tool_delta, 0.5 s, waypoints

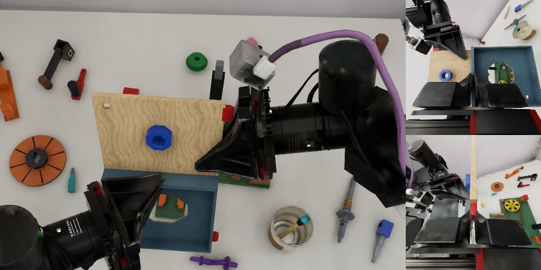R 22 488 208, -97 24 -2, 7 34 94, 7. L -37 512 179, 89 16 42, 0 94 -35, 8. Camera 863, 4 90 44, 100 -4 0

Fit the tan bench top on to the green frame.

R500499499500500500522 L499503503499500500492
